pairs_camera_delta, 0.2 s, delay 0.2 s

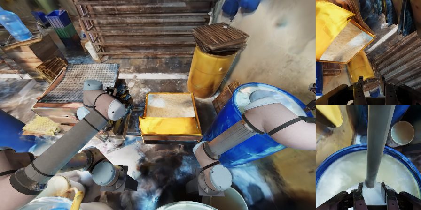R 937 24 735, 2 62 78, -97 19 -12, 41. L -210 -51 807, 42 -32 85, -71 -70 9, 40. Camera 1724, -2 -62 -78

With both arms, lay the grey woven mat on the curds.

R: position x=+0 y=+0 z=+0 rotation rx=-0.1 ry=+0.0 rz=+0.0 grip=-1 | L: position x=-74 y=-26 z=+13 rotation rx=+3.9 ry=-9.1 rz=+0.5 grip=+1
